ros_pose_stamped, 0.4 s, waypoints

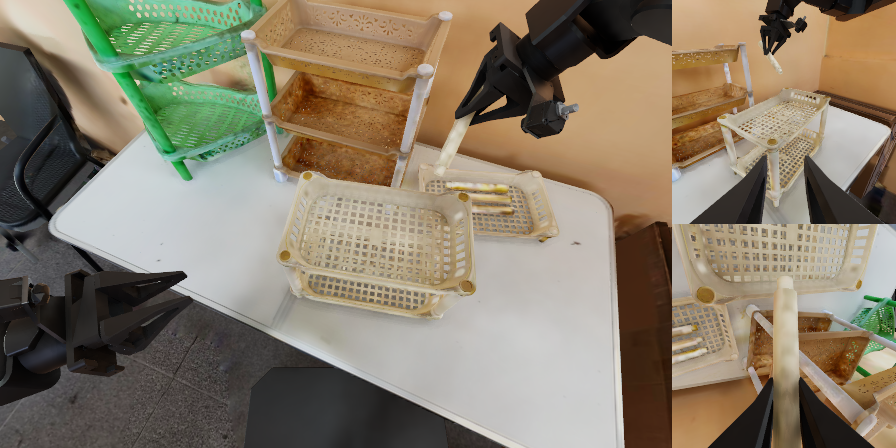R 555 -154 306, 11 45 -88, 13 88 47, 17. L 321 205 261, 44 -90 -4, -90 -44 0, 28. Base. Camera 219 26 586, 50 0 -87, 0 -100 0
right_pose: {position: {x: 0.5548, y: -0.1537, z: 0.3064}, orientation: {x: 0.075, y: 0.968, z: 0.237, w: 0.039}}
right_gripper: {position: 0.0174}
left_pose: {position: {x: 0.3214, y: 0.2046, z: 0.2611}, orientation: {x: 0.611, y: -0.384, z: 0.587, w: 0.367}}
left_gripper: {position: 0.0285}
base: {forward: 0.0000, left: 0.0000, turn_left: 0.000}

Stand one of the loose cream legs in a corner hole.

right_pose: {position: {x: 0.5460, y: -0.0568, z: 0.3328}, orientation: {x: -0.128, y: 0.962, z: 0.216, w: 0.109}}
right_gripper: {position: 0.0000}
left_pose: {position: {x: 0.3215, y: 0.2046, z: 0.2609}, orientation: {x: 0.612, y: -0.384, z: 0.587, w: 0.366}}
left_gripper: {position: 0.0290}
